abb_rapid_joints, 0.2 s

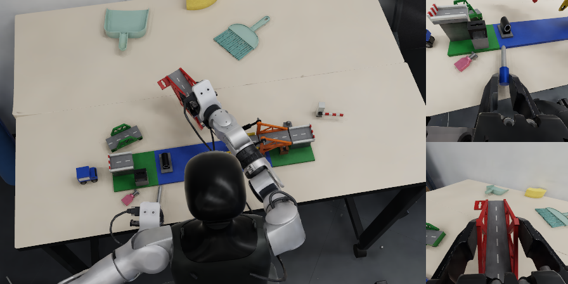R joints -66 -7 17 34 21 23 1, 476 31 130, 86 47 -22, 49 -87 5, 52. L joints 26 68 -34 -49 -39 -3 43, 173 144 29, 84 -14 -53, -16 -99 0, 16. Camera -355 48 1332, 48 -5 -87, -10 -100 0
T_ROB_R: MoveAbsJ [-65.9,-6.7,17.1,33.7,21.0,23.2,1.2], vmax, fine, tool0;
T_ROB_R: g_MoveTo 52.0;
T_ROB_L: MoveAbsJ [26.5,67.9,-34.1,-48.8,-39.3,-3.3,43.0], vmax, fine, tool0;
T_ROB_L: g_MoveTo 15.6;

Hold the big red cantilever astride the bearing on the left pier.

T_ROB_R: MoveAbsJ [-68.3,-9.1,21.9,28.8,21.3,26.2,13.2], vmax, fine, tool0;
T_ROB_R: g_MoveTo 37.9;
T_ROB_L: g_MoveTo 2.2;
